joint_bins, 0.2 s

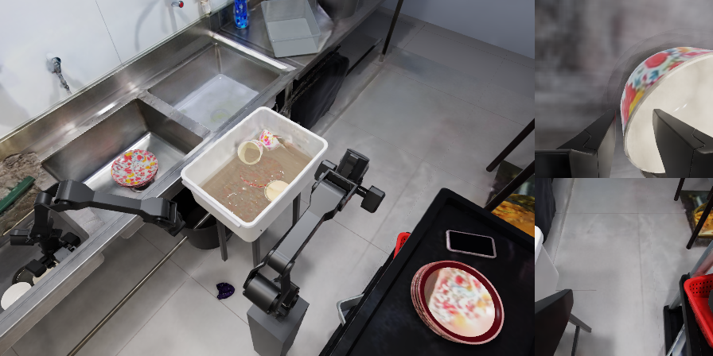R joints 0 69 74 -45 0 0, 350 -234 284, 76 -1 -65, -1 -100 0, 86. L joints 133 148 88 -16 -10 -146, -346 557 -161, -28 5 -96, -94 -19 27, 24. Camera -224 -353 1062, 46 34 -82, 60 -80 0

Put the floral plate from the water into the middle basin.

128 128 128 128 128 128 255 128 125 126 126 128 128 105
